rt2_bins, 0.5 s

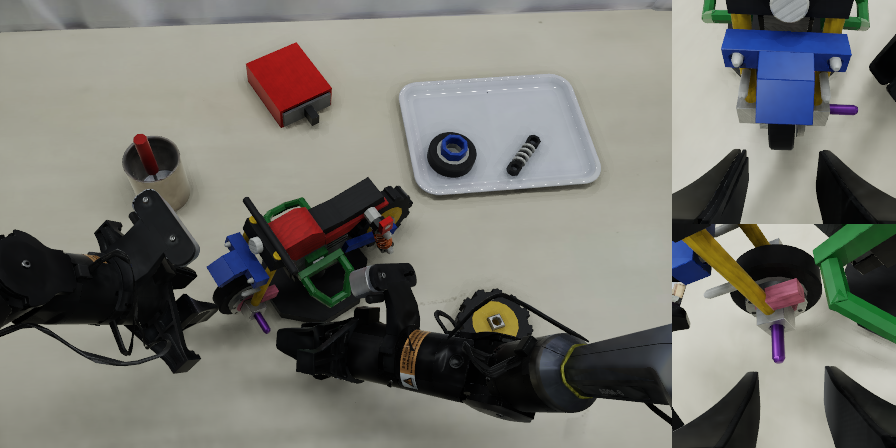R 207 24 86, 35 79 -51, 36 -61 -71, 34. L 242 134 125, 29 -47 -83, -85 -53 0, 40. Camera -6 20 737, 47 -5 -88, -4 -100 4

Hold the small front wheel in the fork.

0 128 127 128 128 128 128 167 128 128 128 128 128 128 155
